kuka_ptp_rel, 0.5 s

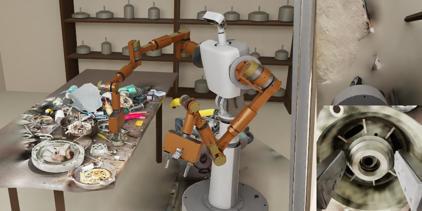R joints 6 99 7 -27 87 81 77, 574 16 29, -1 0 -100, -47 -88 0, 37. L joints 40 101 -104 -117 15 136 -36, 429 457 61, 26 1 -97, 62 -77 16, 84. Camera 954 1676 832, -32 -88 -34, -94 34 0

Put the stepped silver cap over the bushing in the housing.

R: PTP_REL {A1 -0.07, A2 0.05, A3 0.04, A4 0.17, A5 -0.07, A6 -0.05, A7 -0.12}
R: GRIP(33.4)
